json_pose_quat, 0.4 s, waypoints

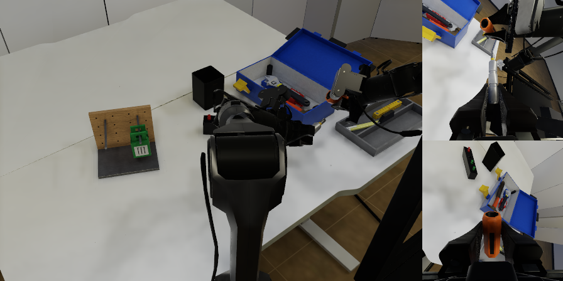R 266 -194 185, 72 -7 -69, 47 -69 55, 32. L 202 -14 191, -16 -80 -59, -80 -25 55, 18. Camera -230 524 803, 61 -41 -68, -56 -83 0
{"right": {"position": [0.266, -0.194, 0.185], "rotation": [0.183, 0.851, 0.351, 0.345], "gripper": 0.032}, "left": {"position": [0.202, -0.014, 0.191], "rotation": [0.433, 0.777, -0.435, 0.141], "gripper": 0.018}}

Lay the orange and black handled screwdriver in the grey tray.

{"right": {"position": [0.244, -0.144, 0.195], "rotation": [0.271, 0.594, 0.648, 0.392], "gripper": 0.000}, "left": {"rotation": [0.434, 0.776, -0.436, 0.141], "gripper": 0.000}}
